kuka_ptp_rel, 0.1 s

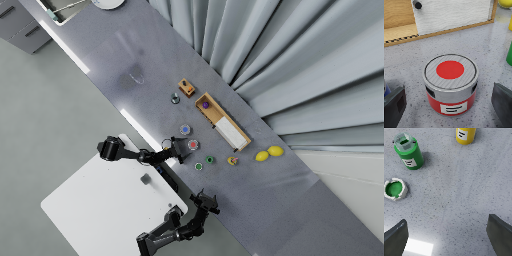R joints -22 59 -50 33 57 -49, 261 -298 140, 63 22 -74, 33 -95 0, 69. L joints -58 105 -50 -57 -43 32, 347 -28 37, 88 -34 -32, -37 -93 -1, 85. Camera 358 -55 1299, 6 7 -100, 75 -66 0

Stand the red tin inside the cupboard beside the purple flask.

R: GRIP(69.9)
L: PTP_REL {A1 0.79, A2 1.37, A3 -1.14, A4 1.18, A5 0.19, A6 -0.78}
L: GRIP(85.7)
